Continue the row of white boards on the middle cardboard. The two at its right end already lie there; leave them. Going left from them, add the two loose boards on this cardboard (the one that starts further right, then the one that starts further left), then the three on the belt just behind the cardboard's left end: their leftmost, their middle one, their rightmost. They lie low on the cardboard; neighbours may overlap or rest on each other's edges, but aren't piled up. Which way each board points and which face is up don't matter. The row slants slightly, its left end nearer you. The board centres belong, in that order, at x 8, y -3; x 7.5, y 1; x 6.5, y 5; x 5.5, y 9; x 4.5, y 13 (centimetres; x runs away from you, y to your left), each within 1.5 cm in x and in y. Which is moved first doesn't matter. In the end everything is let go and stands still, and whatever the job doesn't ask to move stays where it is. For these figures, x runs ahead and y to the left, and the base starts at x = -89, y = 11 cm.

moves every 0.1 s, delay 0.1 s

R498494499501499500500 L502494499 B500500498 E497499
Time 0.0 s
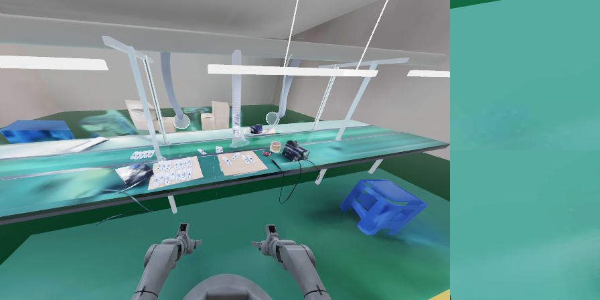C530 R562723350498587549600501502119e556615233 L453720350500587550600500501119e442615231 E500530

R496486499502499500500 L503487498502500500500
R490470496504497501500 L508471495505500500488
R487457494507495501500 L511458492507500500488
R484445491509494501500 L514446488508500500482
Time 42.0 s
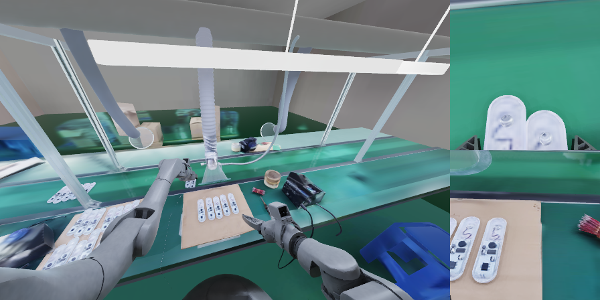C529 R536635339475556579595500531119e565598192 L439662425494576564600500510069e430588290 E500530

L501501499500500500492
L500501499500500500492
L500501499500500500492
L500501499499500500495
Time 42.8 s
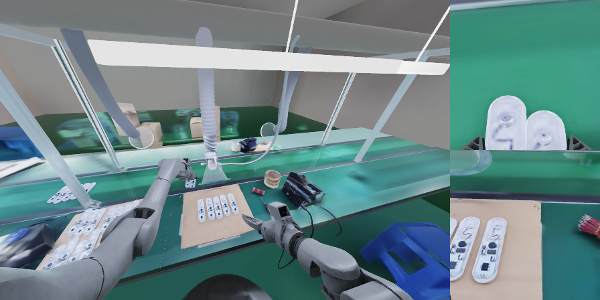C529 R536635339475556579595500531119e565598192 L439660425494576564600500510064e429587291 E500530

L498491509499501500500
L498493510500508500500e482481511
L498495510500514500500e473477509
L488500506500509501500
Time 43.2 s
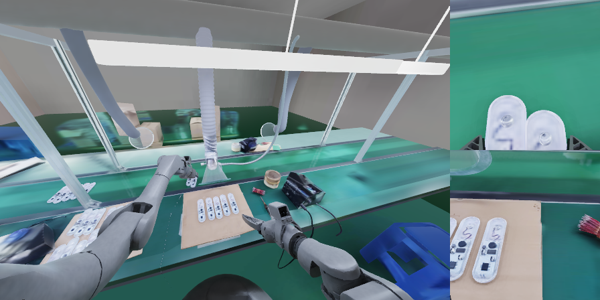C529 R536635339475556579595500531119e565598192 L441660427502577564600498498064e426583293 E500530

L488502505501504502500
L496505502
L497506501
L498504500500500500514
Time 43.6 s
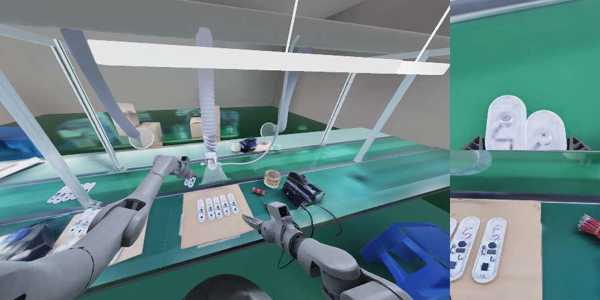C529 R536635339475556579595500531119e565598192 L439661429504577564600500495064e422580294 E500530

L499502500500500500513
L499500501500500500509
hold
L499499501
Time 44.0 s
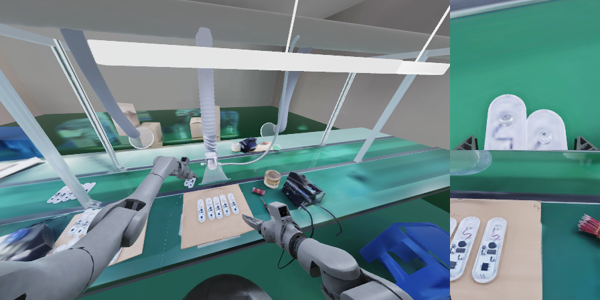C529 R536635339475556579595500531119e565598192 L439662428504577564600499495076e422580294 E500530

hold
L499492501
L499486501
L495479486506496501500
L491476471511491501500
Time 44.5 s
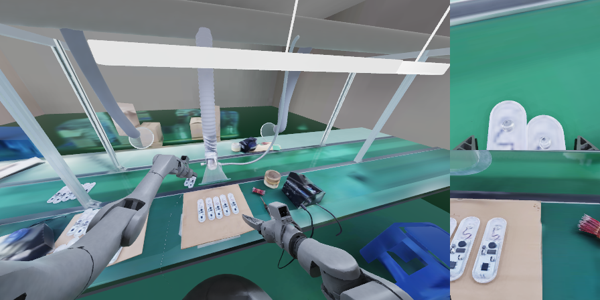C529 R536635339475556579595500531119e565598192 L437654429502574568600500497076e422585288 E500530

L493491453512489500506
L495499447513489500506
L498503458510492500505
L498505471506495500500
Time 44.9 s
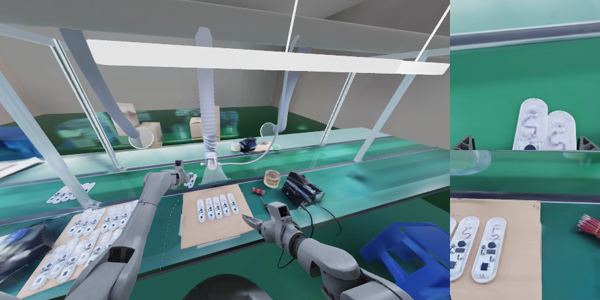C529 R536635339475556579595500531119e565598192 L434649413491560579599501511081e424601268 E500530

L497503486503497500500
L498503494
L498501499
L498500500
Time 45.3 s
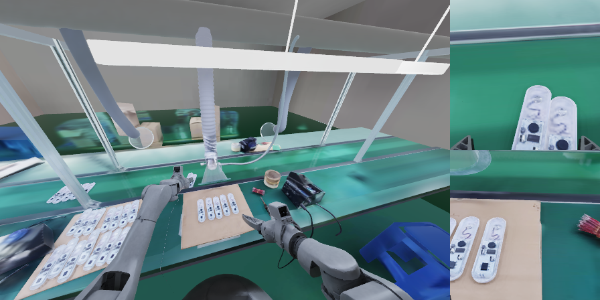C529 R536635339475556579595500531119e565598192 L434650409489558580599500514082e426604260 E500530

L498500500
L498500500
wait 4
L498501507
L497503514
L497504532
L496506546
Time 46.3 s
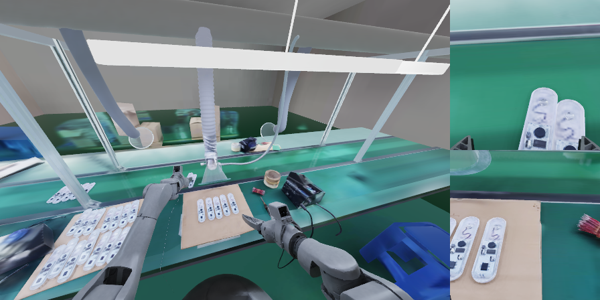C529 R536635339475556579595500531119e565598192 L432653414488559580599500515082e426602266 E500530

L493504555
L493504557
L494506547
L496509536
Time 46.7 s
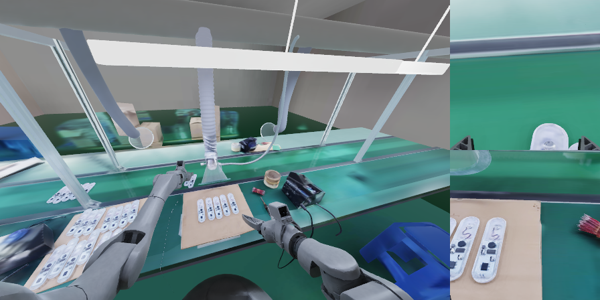C529 R536635339475556579595500531119e565598192 L429657434488559580599500515082e427594281 E500530

L500511519
L502510507
L503509501
L503508499
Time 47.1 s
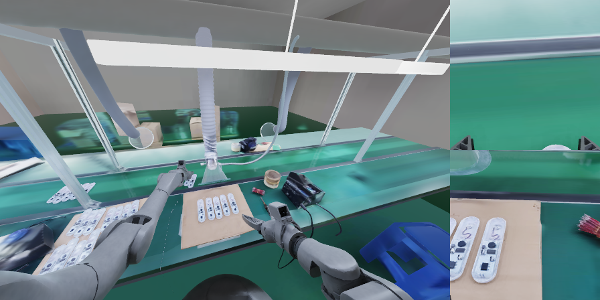C529 R536635339475556579595500531119e565598192 L428661438488558580599500515082e428589288 E500530

L502505499500500500495
L502504499500500500495
L502504499499500500492
L501504498499500500492
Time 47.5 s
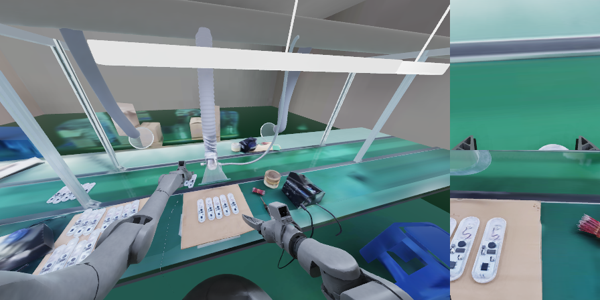C529 R536635339475556579595500531119e565598192 L428662439488557581599500515076e428589288 E500530

L501504498499501500492
L501504498499501500492
L501504498499500500492
L501504498499500500492
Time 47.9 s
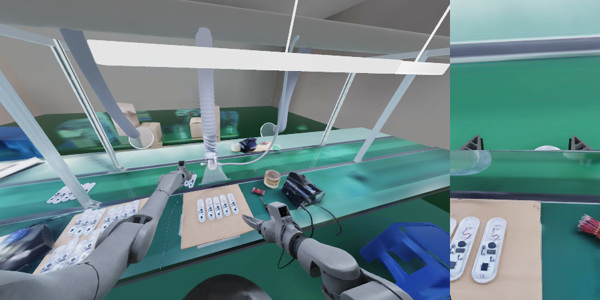C529 R536635339475556579595500531119e565598192 L428661439488557581599500515064e428589289 E500530

L501504498499500500492
L501504498499500500492
L501503497499500500492
L500502497499500500492
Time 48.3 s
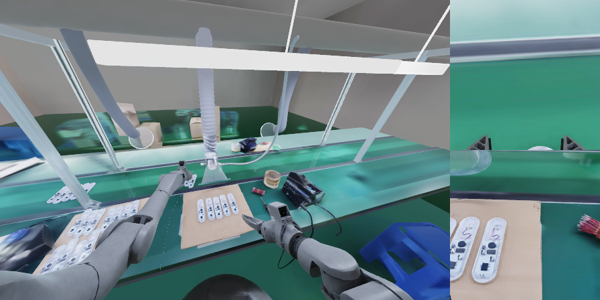C529 R536635339475556579595500531119e565598192 L429661439488558581599500515052e428589288 E500530

L500502497499500500492
L499503498499500500492
L499503499499500500494
L499502499
